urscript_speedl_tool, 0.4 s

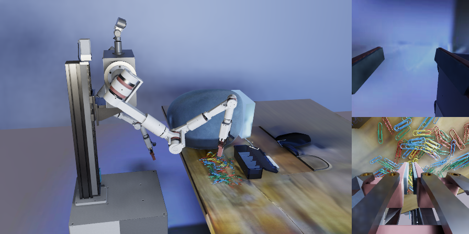R 237 822 1678, -14 99 5, -39 0 -92, 6. L -170 1209 2398, 30 95 6, 18 0 -98, 78. Base. Camera 873, 0 34 94, 100 0 0

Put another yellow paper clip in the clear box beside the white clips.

speedl(in_tool([-0.016, 0.008, 0.020, 0.01, -0.04, 0.18]), a=5) # right
rq_move(238) # right
speedl(in_tool([0.000, 0.000, 0.000, 0.00, 0.00, 0.00]), a=5) # left
rq_move(0) # left
set_base([0.000, 0.000, 0.000])
